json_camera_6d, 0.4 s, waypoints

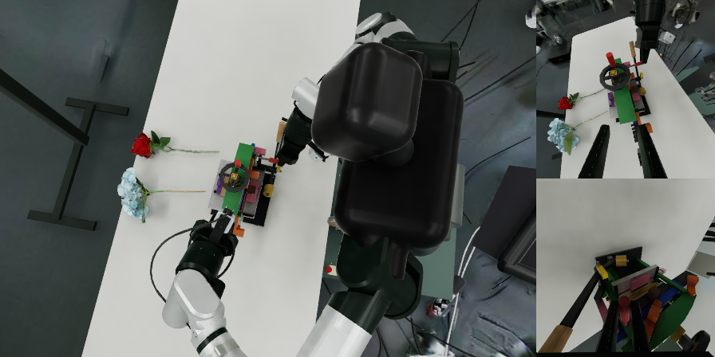R 41 -58 1094, -36 61 71, -18 70 -69, 13. L -122 119 911, 20 -52 83, 89 46 7, 36. Camera 1250, 0 -22 -97
{"right": {"position": [0.041, -0.058, 1.094], "rotation": [0.916, 0.377, 0.139, -0.182, 0.698, -0.692], "gripper": 0.013}, "left": {"position": [-0.122, 0.119, 0.911], "rotation": [0.416, -0.725, -0.549, 0.887, 0.456, 0.071], "gripper": 0.036}}

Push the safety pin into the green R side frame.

{"right": {"position": [0.038, -0.050, 1.097], "rotation": [0.906, 0.392, 0.161, -0.188, 0.712, -0.677], "gripper": 0.000}, "left": {"position": [-0.122, 0.119, 0.911], "rotation": [0.415, -0.724, -0.551, 0.888, 0.454, 0.071], "gripper": 0.036}}
